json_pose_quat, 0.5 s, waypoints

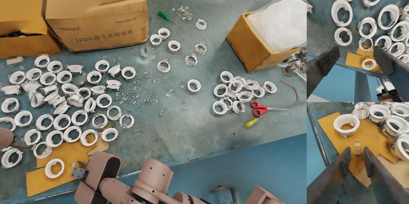R 394 182 26, 25 64 -73, 93 -36 1, 25. L 451 364 108, 0 0 -100, 56 -83 0, 73. Camera 399 -26 633, 36 -10 -93, -7 -99 8
{"right": {"position": [0.394, 0.182, 0.026], "rotation": [0.205, -0.766, -0.527, -0.306], "gripper": 0.025}, "left": {"position": [0.451, 0.364, 0.108], "rotation": [0.002, 0.957, 0.292, 0.001], "gripper": 0.073}}

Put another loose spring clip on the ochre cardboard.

{"right": {"position": [0.420, 0.109, 0.085], "rotation": [0.178, -0.821, -0.464, -0.281]}}
